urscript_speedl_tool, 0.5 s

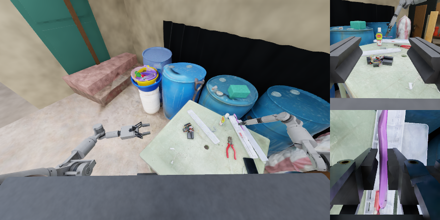R 706 856 536, -8 91 41, 98 1 18, 12. L -126 717 407, 98 0 17, 17 0 -98, 57. Base. Camera 937, 0 77 64, 100 1 0

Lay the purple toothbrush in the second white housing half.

speedl(in_tool([0.019, 0.005, 0.022, 0.00, 0.00, 0.01]), a=5) # right
rq_move(255) # right
speedl(in_tool([0.000, 0.000, -0.001, 0.00, 0.00, 0.00]), a=5) # left
rq_move(54) # left
set_base([0.000, 0.000, 0.003])
